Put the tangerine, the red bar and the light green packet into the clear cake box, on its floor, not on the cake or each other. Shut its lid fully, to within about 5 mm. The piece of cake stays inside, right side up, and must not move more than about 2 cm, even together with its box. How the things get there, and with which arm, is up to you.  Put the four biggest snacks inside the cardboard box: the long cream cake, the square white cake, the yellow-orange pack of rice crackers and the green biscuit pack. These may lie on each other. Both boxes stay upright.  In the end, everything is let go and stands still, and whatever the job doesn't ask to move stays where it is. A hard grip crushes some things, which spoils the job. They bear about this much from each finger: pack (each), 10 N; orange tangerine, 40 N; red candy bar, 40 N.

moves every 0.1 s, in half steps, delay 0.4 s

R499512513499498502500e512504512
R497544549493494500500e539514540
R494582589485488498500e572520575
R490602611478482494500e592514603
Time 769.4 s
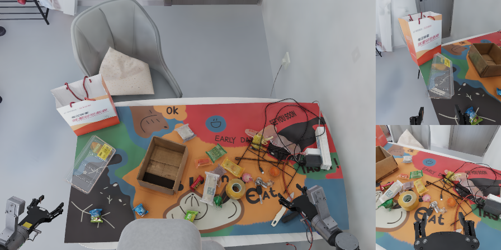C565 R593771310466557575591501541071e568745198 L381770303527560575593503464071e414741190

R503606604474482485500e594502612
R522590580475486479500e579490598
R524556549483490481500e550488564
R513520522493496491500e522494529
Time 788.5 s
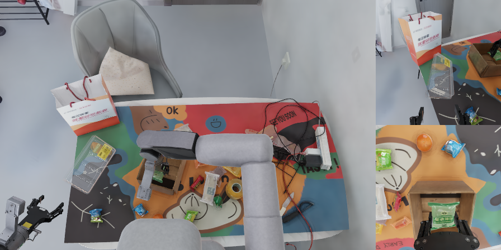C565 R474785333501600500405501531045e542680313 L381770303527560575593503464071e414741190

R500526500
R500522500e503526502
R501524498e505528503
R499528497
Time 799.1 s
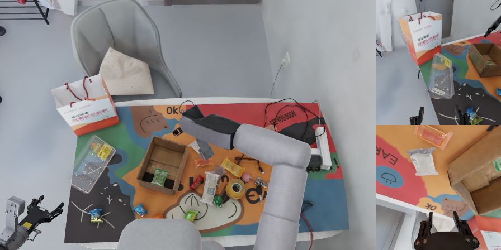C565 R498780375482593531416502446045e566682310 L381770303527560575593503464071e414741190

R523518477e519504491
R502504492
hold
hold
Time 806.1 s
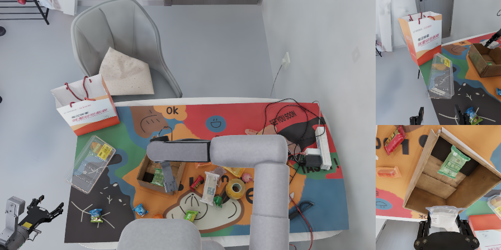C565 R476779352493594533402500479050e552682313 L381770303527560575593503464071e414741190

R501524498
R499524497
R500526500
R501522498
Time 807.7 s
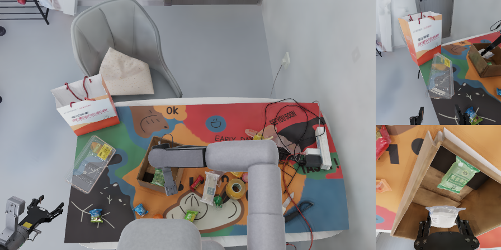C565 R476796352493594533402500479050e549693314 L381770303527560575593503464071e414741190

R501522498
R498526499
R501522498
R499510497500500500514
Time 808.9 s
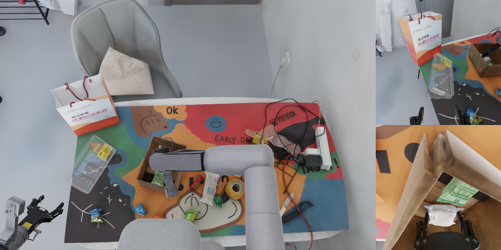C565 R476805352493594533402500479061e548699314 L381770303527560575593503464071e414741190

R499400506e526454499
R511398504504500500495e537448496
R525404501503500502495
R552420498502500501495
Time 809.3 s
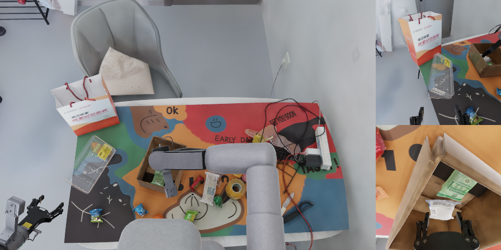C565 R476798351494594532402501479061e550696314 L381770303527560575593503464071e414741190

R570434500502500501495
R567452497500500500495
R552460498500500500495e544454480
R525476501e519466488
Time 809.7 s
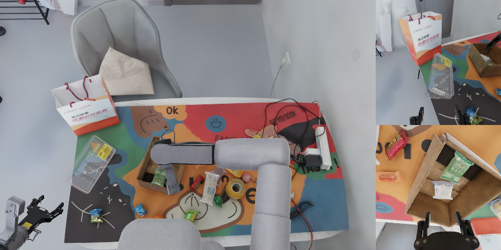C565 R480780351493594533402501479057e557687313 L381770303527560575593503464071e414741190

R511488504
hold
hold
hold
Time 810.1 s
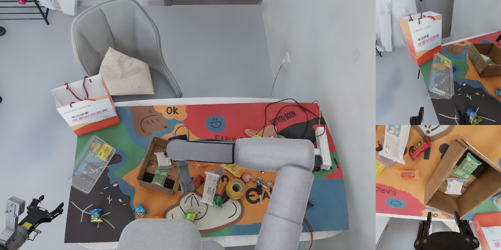C565 R491771350493594533402500479051e568680310 L381770303527560575593503464071e414741190

hold
R502502501499504502500e503500499
R505506496494510506500e508502498
R509512489487520513500e519506495
R513518487483532520500e528508491
R515522486479542525500e536512486
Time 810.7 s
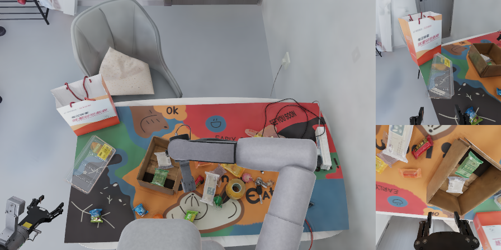C565 R492771350493594533402500479050e569678309 L381770303527560575593503464071e414741190

R520524486474550529500e542514483
R526522495472558532500e549516480
R535522504473568533500e553516473
R543520514474574531500e555518470
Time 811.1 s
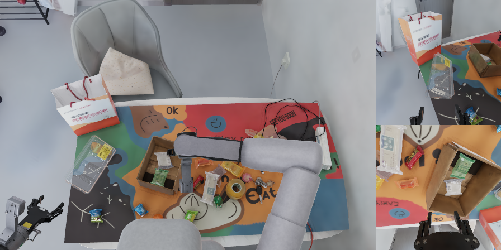C565 R493773347487596525401488497050e573679308 L381770303527560575593503464071e414741190

R553522517474578529500e554520467
R566526523473582526500e555520463
R582530525475584522500e554520460
R598536523476586516500e554518455
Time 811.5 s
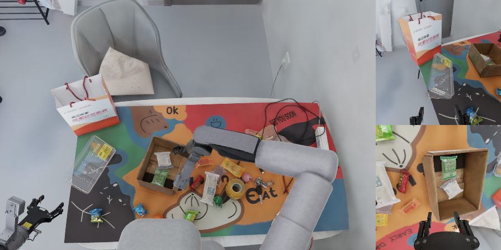C565 R498777346473595515415469543050e582682303 L381770303527560575593503464071e414741190

R608540513475584511500e550518455
R611544501474578508500e545516455
R613546490475572504500e541516454
R612546480475566499500e535514456
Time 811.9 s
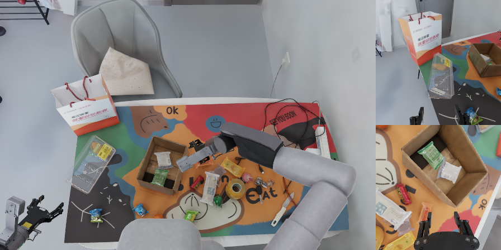C565 R511782351464592517461469587050e593686296 L381770303527560575593503464071e414741190

R601542471478558498500e531512460
R587536467480550498500e526510464
R569530466480540498500e519508472
R550522471485528498500e512506479
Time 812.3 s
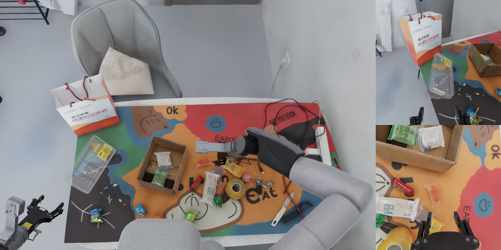C565 R533790350470593518515486598050e602689287 L381770303527560575593503464071e414741190

R531514483492516498500e507504488
R514508492498506499500e503502495
R504502498
hold
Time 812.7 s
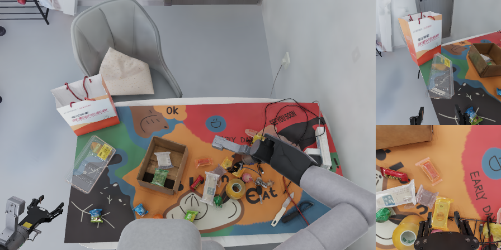C565 R548797344476596514546499589050e606690281 L381770303527560575593503464071e414741190

hold
hold
hold
R497512501497500501500
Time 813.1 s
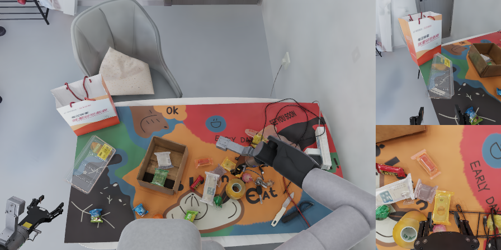C565 R551798342478597513550500587050e607691280 L381770303527560575593503464071e414741190

R495524501
R496522500
R497524501
R496528502
R497522501
R497522501500500500495
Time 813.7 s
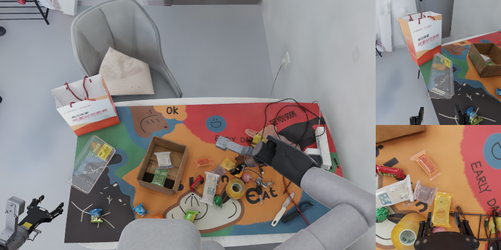C565 R551800342477597512550501587050e606691281 L381770303527560575593503464071e414741190

R496528502500500500495
R498524499
R498512499498500499495
R499502502500500500495
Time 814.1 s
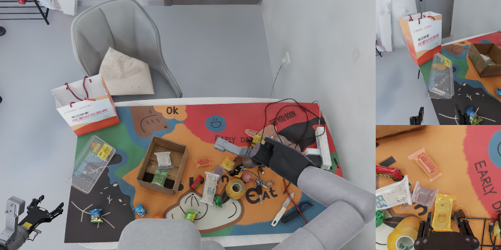C565 R550805343477597512550501587049e605693283 L381770303527560575593503464071e414741190

R502500501500500500495
R502500501500500500495
R502502501500500500495
hold
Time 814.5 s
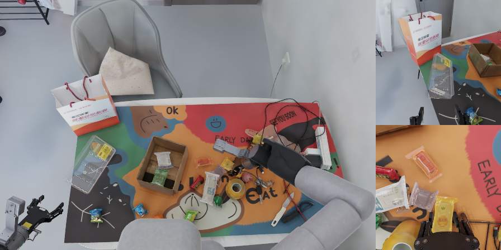C565 R549808343477597512550501587043e604694284 L381770303527560575593503464071e414741190

hold
hold
hold
R500500500500500500495
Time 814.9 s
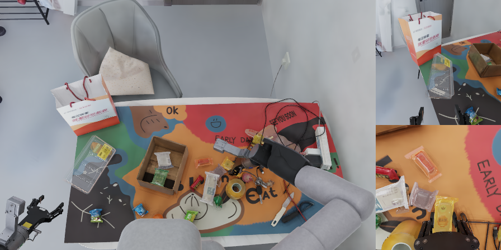C565 R550808343477597512550501587039e604694284 L381770303527560575593503464071e414741190

R498500499500500500508
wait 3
R495464504
R493430508
R471408537
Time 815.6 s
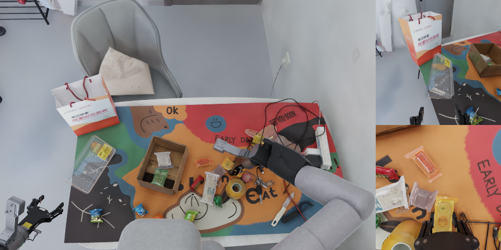C565 R550808343477597512550501587038e604694284 L381770303527560575593503464071e414741190

R452408558
R439408568
R441410568
R450426557
R461440547
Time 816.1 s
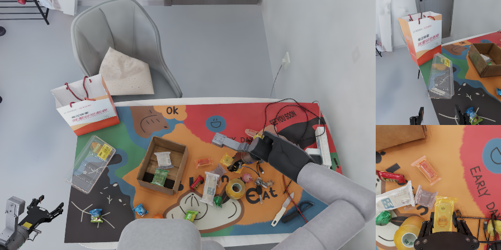C565 R546796346477597511550502586038e604690284 L381770303527560575593503464071e414741190

R480468526
R493486512
hold
hold
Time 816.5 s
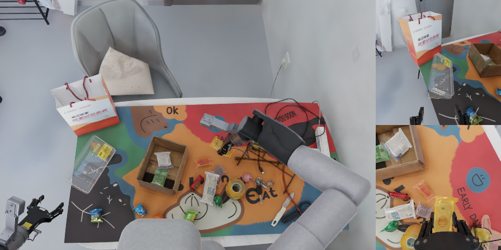C565 R536781357477597511550502587038e598685292 L381770303527560575593503464071e414741190

hold
R484498504502494501500e493500508
R434494510505474503500e469498528
R369490509509446508500e439498552
R320492491508422510500e408500569
R298498460506406506500e386506572
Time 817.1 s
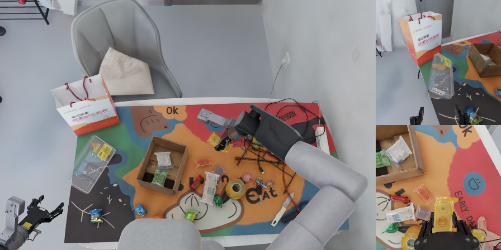C565 R533778359477597512549501587038e594684294 L381770303527560575593503464071e414741190

R301504424503398499500e371510565
R326512402500398496500e367514552
R366514400499406490500e376514536
R410514417500426488500e399514522
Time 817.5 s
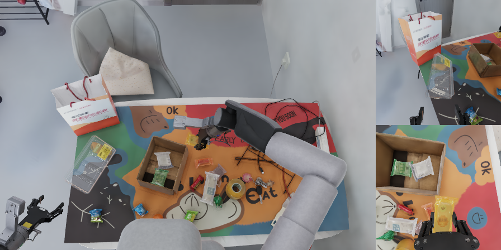C565 R507776359468595505509497600038e582684303 L381770303527560575593503464071e414741190

R445508447500454493500e436510511
R478504478499482497500e473506503
R495502497
hold
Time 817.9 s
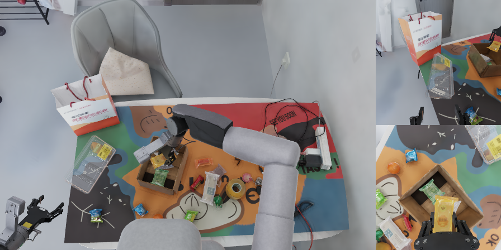C565 R476778341477596486443499582038e559686313 L381770303527560575593503464071e414741190

hold
hold
R501512503
R501524503
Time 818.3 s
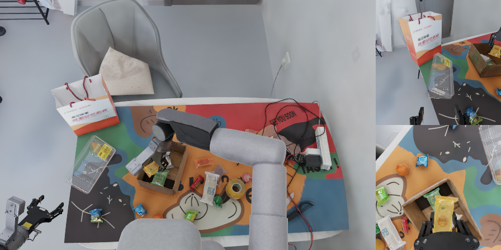C565 R471779337481597482433500574038e552687314 L381770303527560575593503464071e414741190

R500524500
R499524497
R499528497
R501524498
R501524498
R500528500e488506500
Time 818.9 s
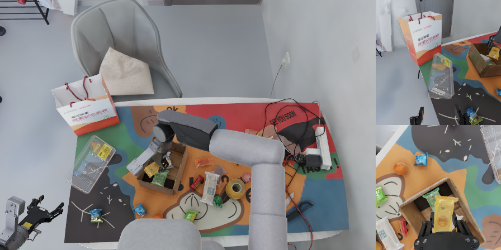C565 R471782337481597482433500574038e551689314 L381770303527560575593503464071e414741190

R501526498e490504501
R501524498
R500526500
R501524498
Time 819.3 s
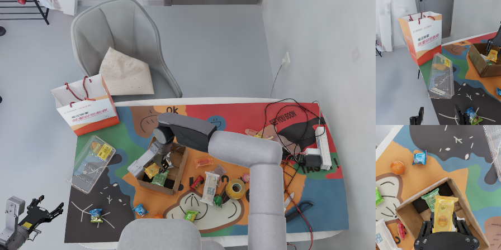C565 R471787337481597482433500574038e550691314 L381770303527560575593503464071e414741190

R501526498
R498528499
R499524497
R499524497
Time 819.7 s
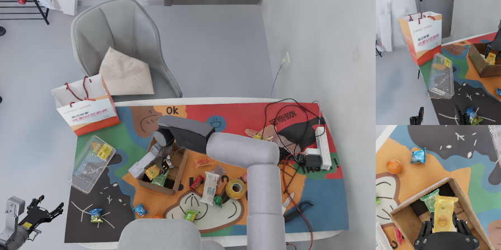C565 R472792337481597482433500574038e549693314 L381770303527560575593503464071e414741190

R500528500
R501526498
R501512498500500500514
R501504498500500500511
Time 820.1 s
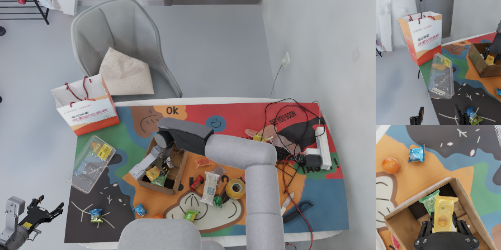C565 R471796337481597482433500574038e548696314 L381770303527560575593503464071e414741190

R500502500500500500507
hold
hold
hold
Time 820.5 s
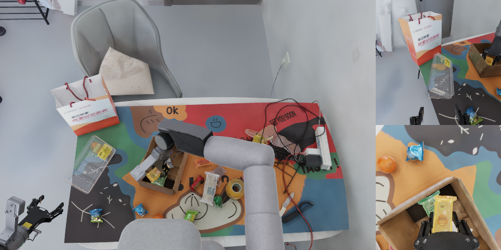C565 R471800337481597482433500574049e547697314 L381770303527560575593503464071e414741190

R500468500
R500436500
R505404503500500500509
R511390502502500501509
R540402496502500501506
R571418486
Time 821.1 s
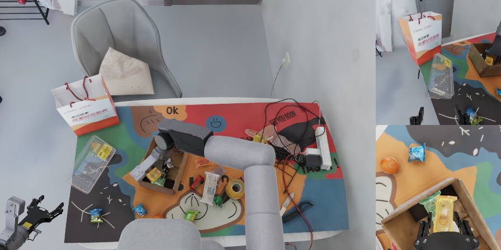C565 R471795336481596482433501574049e549694314 L381770303527560575593503464071e414741190

R589432483
R590434481
R575446484
R558458488e549454468
